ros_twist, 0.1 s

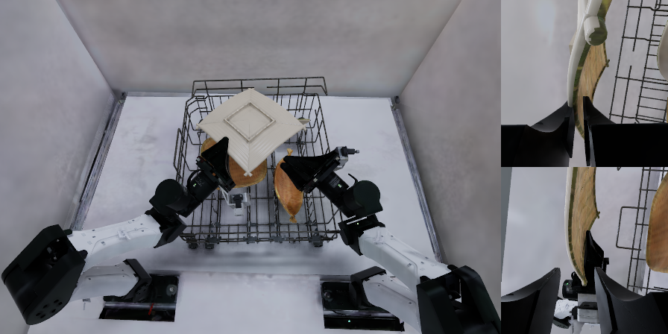R 273 -93 280, 69 70 18, 12 14 -98, 38. L 311 63 296, 69 -68 23, 17 -15 -97, 8. Camera -89 -16 873, 50 3 -86, 3 -100 -1

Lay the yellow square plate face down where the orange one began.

right_twist: {linear: {x: 0.102, y: 0.068, z: 0.050}, angular: {x: 0.03, y: 0.00, z: -0.01}}
right_gripper: {position: 0.048}
left_twist: {linear: {x: 0.000, y: 0.000, z: 0.000}, angular: {x: 0.00, y: 0.00, z: 0.00}}
left_gripper: {position: 0.000}
